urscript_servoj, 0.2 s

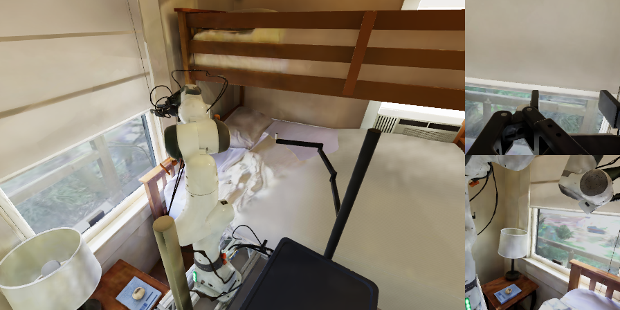R joints -21 -4 -21 -112 96 119 66, 615 -302 857, 95 32 -5, 32 -94 9, 67. Camera -412 395 1276, 49 -69 -53, -82 -58 0
servoj([-0.3651, -0.0718, -0.3626, -1.9531, 1.6772, 2.0809, 1.1470])
rq_move(62)

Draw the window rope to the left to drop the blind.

servoj([-0.3801, 0.0774, -0.3769, -1.7003, 1.7190, 2.1423, 1.3259])
rq_move(76)
